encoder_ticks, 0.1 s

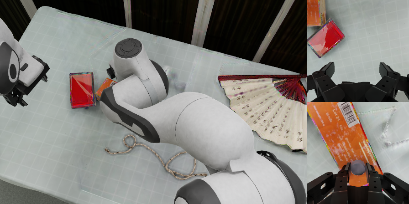R joints 18 45 25 -91 -23 131 -47, 542 182 70, 0 0 -100, 81 -59 0, 28. L joints 25 -8 0 -141 0 133 82, 417 448 217, 0 -1 -100, -98 20 0, 85. Camera 160 -18 1028, 38 13 -91, 33 -94 0
2252,2560,2330,1008,1786,3539,1508,28,2338,1958,2050,445,2044,3556,2983,85

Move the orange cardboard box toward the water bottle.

2252,2563,2330,1011,1785,3538,1508,65,2338,1958,2050,445,2044,3556,2983,85
